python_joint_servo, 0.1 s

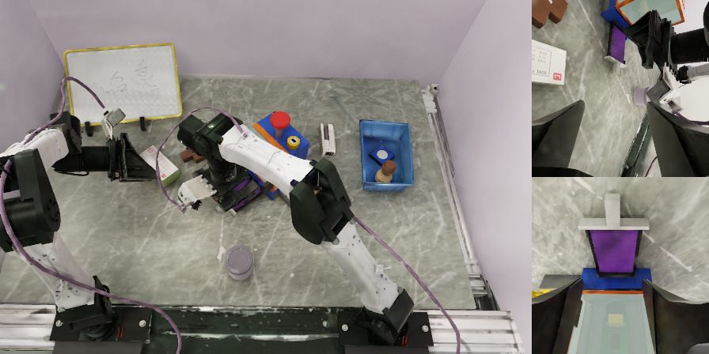R joints 50 140 129 -81 2 -81, 324 26 70, 2 -3 -100, 75 66 -1, 73. L joints 15 104 64 -47 69 26, 320 232 124, 27 -90 -34, -39 -43 81, 79. Camera -175 -14 938, 52 -3 -86, 1 -100 4
right.servo_j([0.880, 2.441, 2.253, -1.408, 0.031, -1.408])
right.gripper.move(0.073)
left.servo_j([0.254, 1.821, 1.124, -0.821, 1.201, 0.452])
left.gripper.move(0.079)

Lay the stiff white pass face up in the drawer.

right.servo_j([0.877, 2.434, 2.193, -1.345, 0.031, -1.402])
right.gripper.move(0.066)
left.gripper.move(0.080)
